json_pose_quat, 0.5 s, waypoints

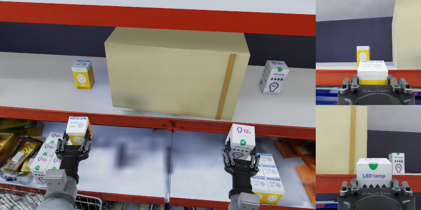R 515 -270 354, 96 -21 19, -21 -98 1, 61. L 565 247 357, 100 2 8, 2 -100 -3, 54. Camera 2 11 913, 77 -3 -63, -2 -100 2
{"right": {"position": [0.515, -0.270, 0.354], "rotation": [0.087, 0.634, -0.063, 0.766], "gripper": 0.061}, "left": {"position": [0.565, 0.247, 0.357], "rotation": [0.017, -0.679, 0.002, -0.734], "gripper": 0.054}}

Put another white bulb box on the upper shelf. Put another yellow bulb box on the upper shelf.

{"right": {"position": [0.524, -0.376, 0.454], "rotation": [0.128, 0.602, -0.096, 0.782], "gripper": 0.056}, "left": {"position": [0.597, 0.253, 0.455], "rotation": [0.046, -0.658, -0.036, -0.751], "gripper": 0.048}}
